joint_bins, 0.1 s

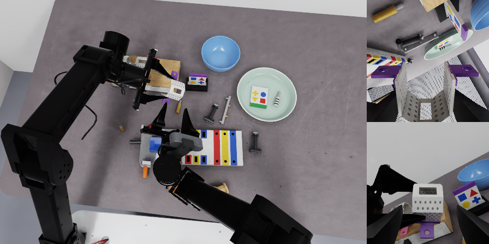R joints 60 121 63 60 60 27, 376 48 148, 100 0 0, 0 -87 -49, 61. L joints -11 128 109 -54 58 -80, 448 75 137, 1 -86 -50, 87 -24 43, 52. Camera 144 5 763, 31 3 -95, 9 -100 0

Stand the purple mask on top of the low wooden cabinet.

126 130 131 127 124 131 164 128 128 128 128 128 127 29
